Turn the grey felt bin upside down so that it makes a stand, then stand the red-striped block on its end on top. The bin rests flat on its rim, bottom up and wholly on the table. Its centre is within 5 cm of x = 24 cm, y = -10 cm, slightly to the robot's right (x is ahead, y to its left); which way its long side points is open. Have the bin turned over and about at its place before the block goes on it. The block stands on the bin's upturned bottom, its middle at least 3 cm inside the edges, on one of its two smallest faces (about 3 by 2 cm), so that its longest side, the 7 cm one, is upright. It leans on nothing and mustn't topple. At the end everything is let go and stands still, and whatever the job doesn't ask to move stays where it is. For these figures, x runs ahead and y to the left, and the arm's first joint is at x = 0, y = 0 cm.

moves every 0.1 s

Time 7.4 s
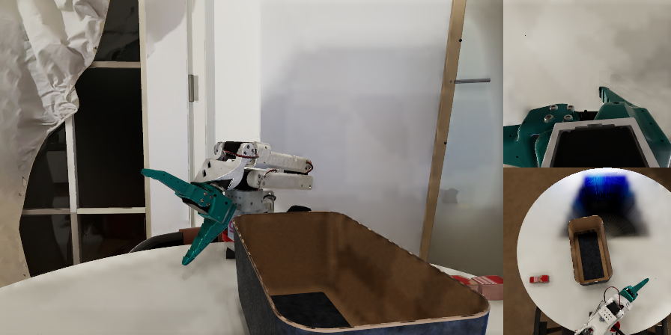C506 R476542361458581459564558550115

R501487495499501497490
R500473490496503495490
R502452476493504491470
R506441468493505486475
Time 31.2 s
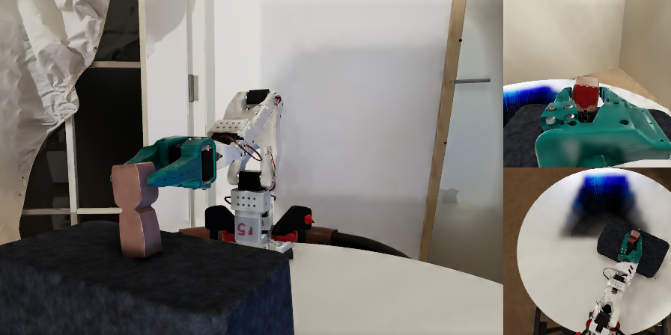C506 R477511320462508408408501538029

R498501501500501500528
R495493500497502501519
R496493504499502501520
R498491508499502501511
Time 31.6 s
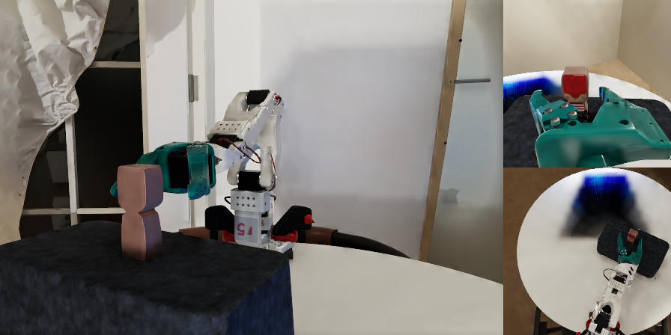C506 R477514321461514409408501539058

R504487517500502500511
R508486525502501499507
R508486524501501500505
R507488520501501500500
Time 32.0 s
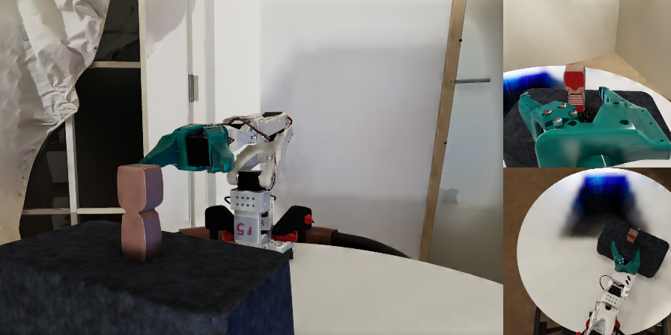C506 R480510331460519410409501541070

R503491510
R500494503
R499495501
R499495500
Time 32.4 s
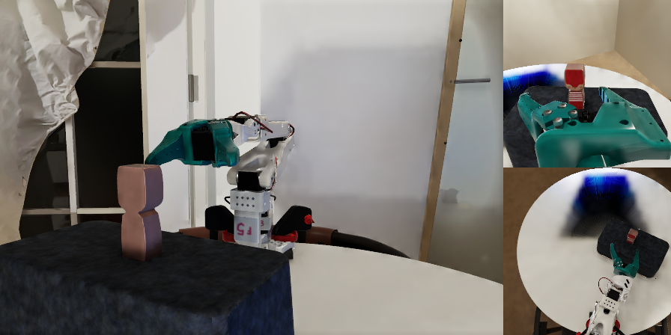C506 R480509332460519411409501541070

R499496500
R499495500
R499496500
R500496500
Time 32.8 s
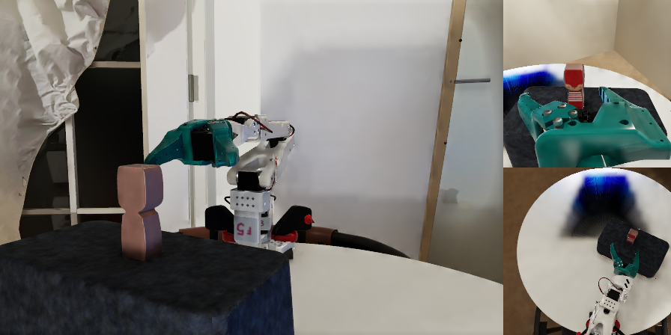C506 R480509332460519411409501541070

R500497500
hold
hold
hold
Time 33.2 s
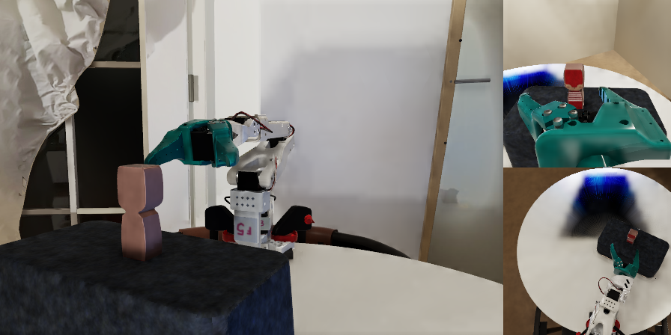C506 R480509332459519411409501541070

hold
hold
hold
hold
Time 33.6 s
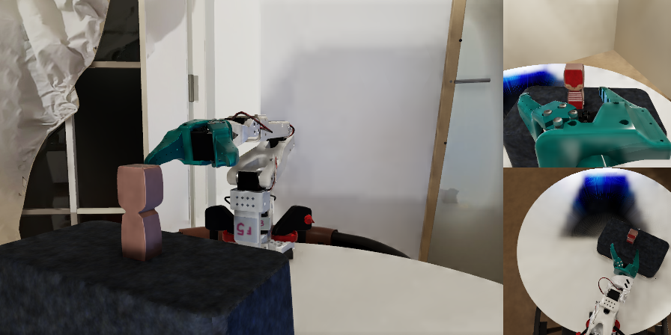C506 R480509332459519411409501541070

done
